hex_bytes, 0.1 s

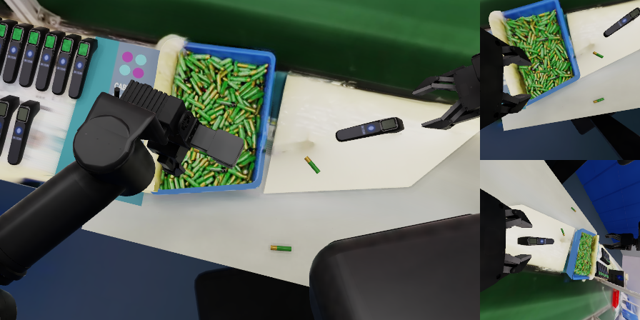R 367 815 294, -71 70 -13, -18 0 98, 61. L -102 792 200, 10 99 -4, -41 0 -91, 65. Camera 941, 0 97 23, 100 0 0

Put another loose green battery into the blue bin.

done
